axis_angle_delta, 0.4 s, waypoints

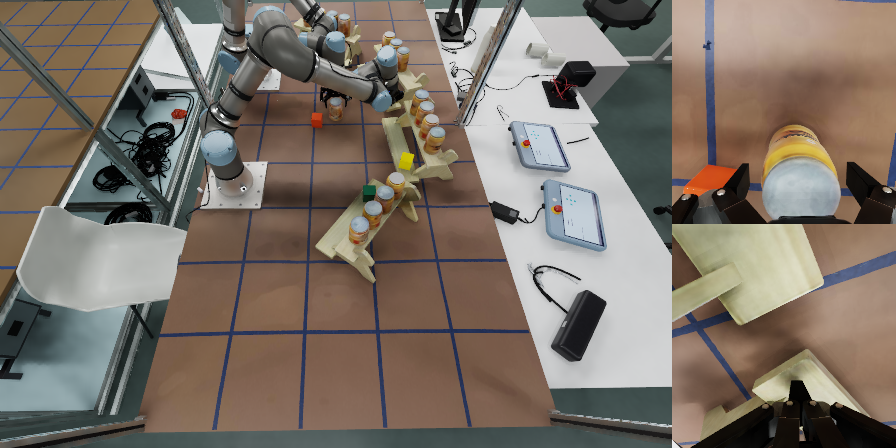R 689 76 60, 22 31 -93, -93 35 -10, 0. L 422 56 57, 0 0 -100, 100 8 0, 88. Camera 428 -1130 1005, -1 49 -87, 100 0 -1

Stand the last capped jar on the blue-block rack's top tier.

right position: 0.0 0.0 -0.3; rotation: -0.84 0.54 -0.01 0.4; gripper: 0.0
left position: 0.0 0.0 -0.2; rotation: 0.51 0.77 0.38 0.1; gripper: 8.4
